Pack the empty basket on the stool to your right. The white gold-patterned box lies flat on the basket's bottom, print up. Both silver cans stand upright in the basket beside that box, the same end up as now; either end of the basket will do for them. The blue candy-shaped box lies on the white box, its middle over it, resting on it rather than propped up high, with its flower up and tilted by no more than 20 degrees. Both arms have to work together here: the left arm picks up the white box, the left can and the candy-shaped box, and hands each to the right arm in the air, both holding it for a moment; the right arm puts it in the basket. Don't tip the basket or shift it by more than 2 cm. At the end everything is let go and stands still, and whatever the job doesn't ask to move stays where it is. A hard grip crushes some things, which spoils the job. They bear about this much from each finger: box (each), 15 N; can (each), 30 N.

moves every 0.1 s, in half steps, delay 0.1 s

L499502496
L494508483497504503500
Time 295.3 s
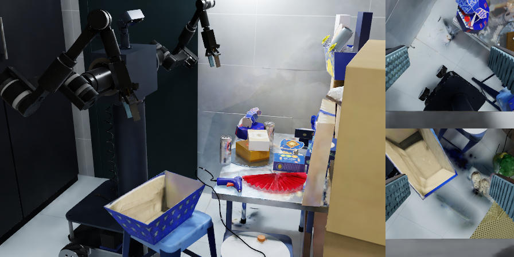C520 R448622582526596490534481408086 L533622810524597490529483406085

L488514468493506509500
L482522451488508513500
L473528435483510517500
L465530423481510522500
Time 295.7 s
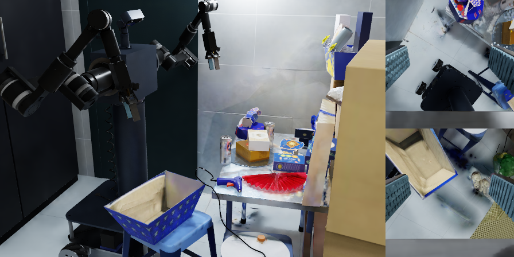C520 R448622582526596490534481408086 L531625802517597483526479406085

L455528414478510527500
L444526402473508531500
L435520394469506537500
L429510392467504542500
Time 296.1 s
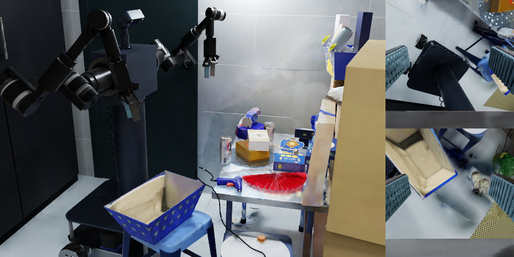C520 R448622582526596490534481408086 L521631782495593465527467409085

L426496389464498548500
L425478387463494555500
L433462391462488559500
L448448396464484565500
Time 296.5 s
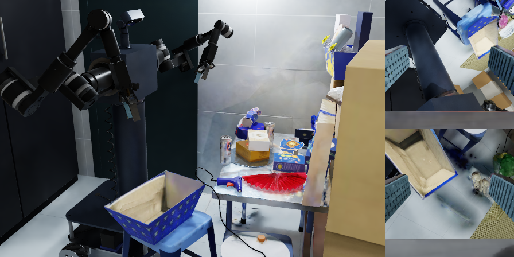C520 R448622582526596490534481408086 L506628758465573441544457421085

L469436401466478568500
L495430408470474573500
L525430418471470577500
L555438430476466579500
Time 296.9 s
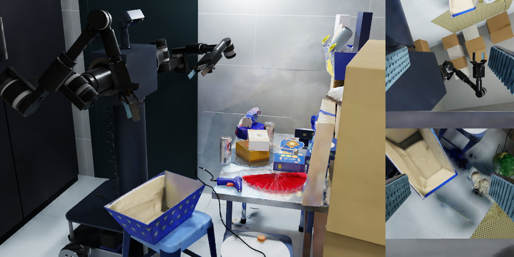C520 R448622582526596490534481408086 L503615737450532420576472441085

L581454444482462582500
L607476455484460583500
L625502470488460581500
L633532484492460580500
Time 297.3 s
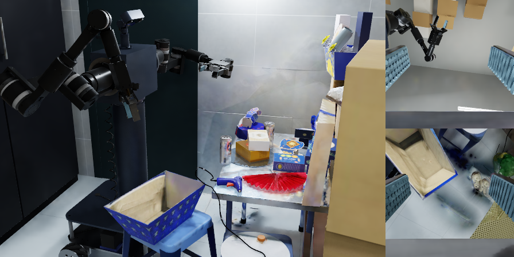C520 R448622582526596490534481408086 L523608726469494405593520468085

L636562498494462581500
L632590510498462580500
L619610521500464575500
L603626530503466570500
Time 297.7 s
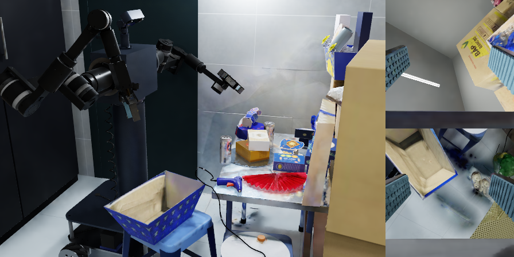C520 R448622582526596490534481408086 L552624727505483402571570492085

L582632535504470562500
L564632540504472556500
L546622538504476550500
L530606536503480542500
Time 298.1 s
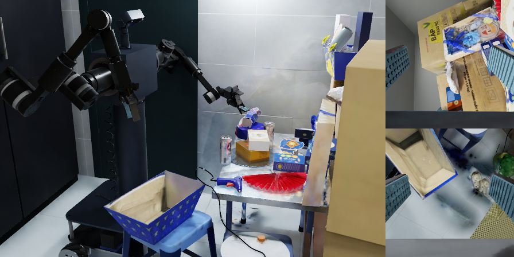C520 R448622582526596490534481408086 L568653734532495406533594506085

L520588531504484533500
L511564524503488525500
L506534515500494513500
L505510507
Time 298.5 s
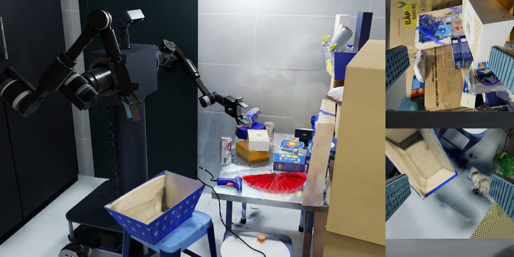C520 R448622582526596490534481408086 L572670740542506409510599511085

hold
L502494499
L500494500
L500496500
hold
L510502498498496501500
L529514491497490503500
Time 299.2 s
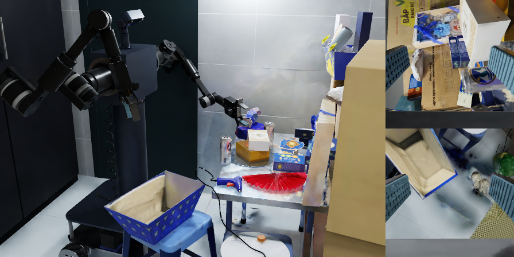C520 R448622582526596490534481408086 L573671740543506410509599510085

L544532481496482508500
L547550472496480512500
L539562466498482518500
L524560467500486517500
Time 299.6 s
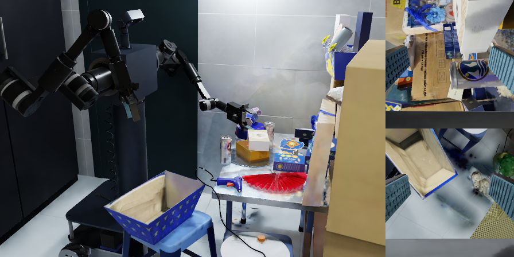C520 R448622582526596490534481408086 L581679736554507416501600509085

L511540477500492511500
L502516489
L499502496
hold
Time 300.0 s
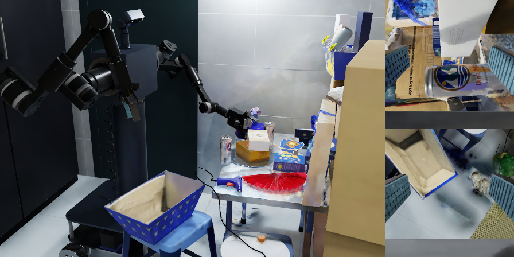C520 R448622582526596490534481408086 L584686732557511419495599509085

hold
hold
L505504492500500500489
L512508481500500500489
L509506479498500501492
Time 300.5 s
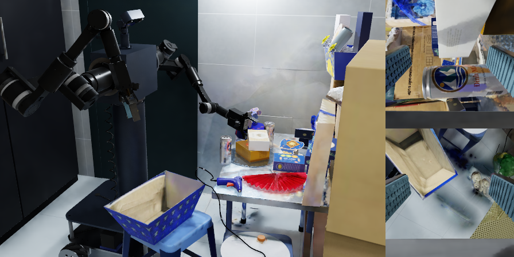C520 R448622582526596490534481408086 L584687731557511419494599509077

L509504479
L513504478
L517502477
L515504477
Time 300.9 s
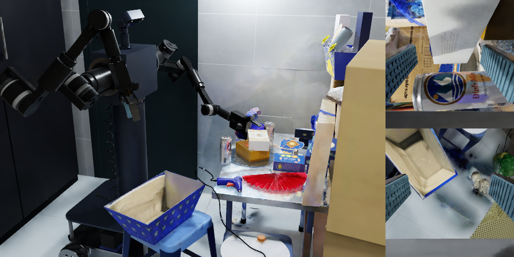C520 R448622582526596490534481408086 L587688727557511419494599509072

L513504478
L512502481
L511502483
L510502486
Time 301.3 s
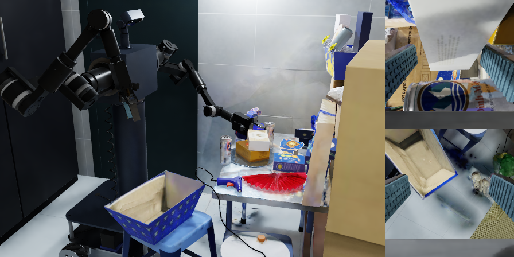C520 R448622582526596490534481408086 L590689723557511419494599509072

L505500492497500497488
L501500497491500493488
L497502499488500492491
L497500499488500492500
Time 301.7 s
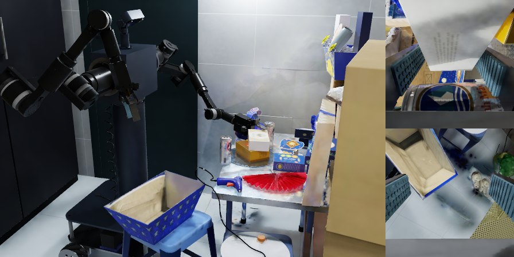C520 R448622582526596490534481408086 L591688721558505418498600505058

L499500498494500496495
L499500498498500501494
L500500500500500500495
hold
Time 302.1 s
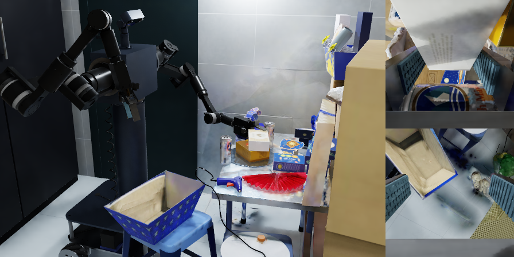C520 R448622582526596490534481408086 L591689721558500418500600501052

hold
hold
L500500500500500500495
L500500500500500500495
hold
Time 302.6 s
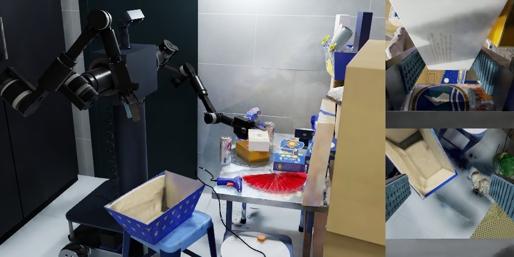C520 R448622582526596490534481408086 L591689721558500418500600501049

hold
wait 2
L500488500
L500476500
L500478500
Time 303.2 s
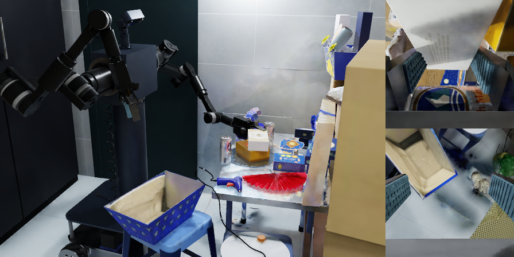C520 R448622582526596490534481408086 L590688721558501418500600501047

L500476500
L501472502
L501476502
L500488500
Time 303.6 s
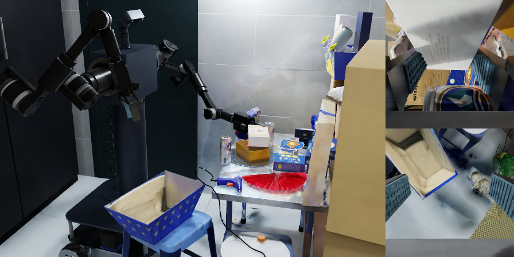C520 R448622582526596490534481408086 L590683721558501418500600501047

hold
hold
hold
L467466459484508504500
L391386374451526512500
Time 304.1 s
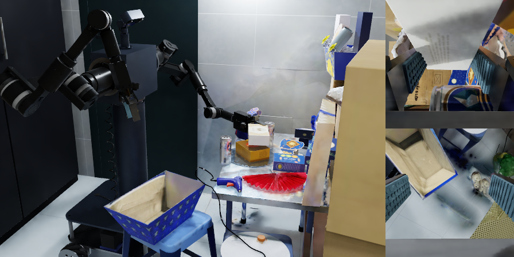C520 R448622582526596490534481408086 L590680720557499418499600499047

L330324333428540519500
L350346375439534514500
L432432451474516505500
L486488490
